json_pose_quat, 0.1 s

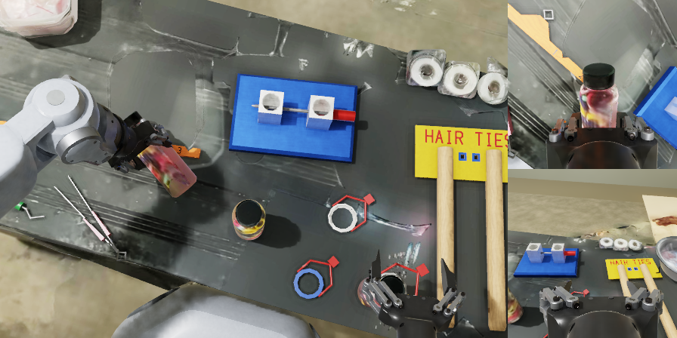R 294 -222 234, 80 8 -59, 12 -99 3, 90. L 377 205 87, 15 -26 -96, 75 -60 28, 51. Camera 165 -23 1134, 21 6 -98, 26 -97 0
{"right": {"position": [0.294, -0.222, 0.234], "rotation": [0.013, -0.891, -0.061, -0.450], "gripper": 0.090}, "left": {"position": [0.377, 0.205, 0.087], "rotation": [0.149, 0.895, 0.421, 0.013], "gripper": 0.051}}

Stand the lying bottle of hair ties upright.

{"right": {"position": [0.294, -0.221, 0.235], "rotation": [0.014, -0.890, -0.061, -0.451]}, "left": {"position": [0.391, 0.204, 0.094], "rotation": [0.154, 0.916, 0.364, 0.065], "gripper": 0.011}}
